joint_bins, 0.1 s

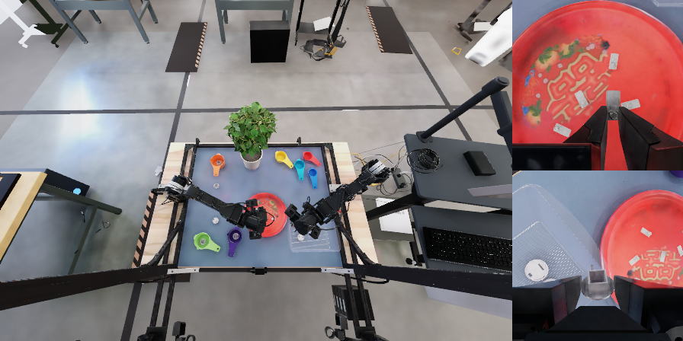R joints 34 86 61 -44 8 160, -170 -167 127, -8 36 -93, 61 75 24, 32. L joints -23 118 88 -36 -20 -24, -131 -4 97, 17 -50 -85, -98 -13 -13, 8. Camera -301 19 1035, 43 0 -90, 0 -100 0

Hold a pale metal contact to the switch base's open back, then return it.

131 130 131 121 128 123 0 131 128 126 127 136 137 0
